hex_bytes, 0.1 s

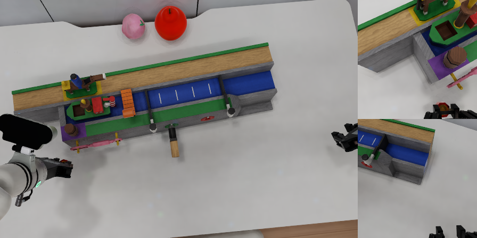R 346 760 168, -18 94 30, 85 0 52, 28. L -267 845 113, 6 97 25, 97 1 -26, 23. Camera 932, 0 97 25, 100 0 0

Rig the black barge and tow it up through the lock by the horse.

8008008008008008008E48568737177D77FB8D9FFF
